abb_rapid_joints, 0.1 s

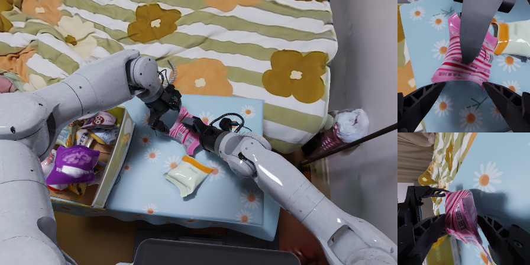R joints -73 -63 36 -91 118 8 -25, 405 74 52, 45 67 -59, -34 -49 -81, 64. L joints 19 -56 14 -64 -20 2 -58, 442 131 41, -12 -32 -94, -95 32 1, 77. Camera 91 15 881, 35 3 -94, 9 -100 0
T_ROB_R: MoveAbsJ [-73.4,-63.4,36.1,-90.7,118.4,7.7,-25.5], vmax, fine, tool0;
T_ROB_R: g_MoveTo 63.7;
T_ROB_L: MoveAbsJ [18.5,-55.7,14.2,-63.8,-19.5,2.2,-58.1], vmax, fine, tool0;
T_ROB_L: g_MoveTo 77.4;

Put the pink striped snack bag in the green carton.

T_ROB_R: MoveAbsJ [-72.3,-60.7,36.9,-98.5,118.6,7.3,-31.0], vmax, fine, tool0;
T_ROB_R: g_MoveTo 60.4;
T_ROB_L: MoveAbsJ [14.7,-51.7,13.4,-67.1,-20.0,1.9,-61.7], vmax, fine, tool0;
T_ROB_L: g_MoveTo 78.7;
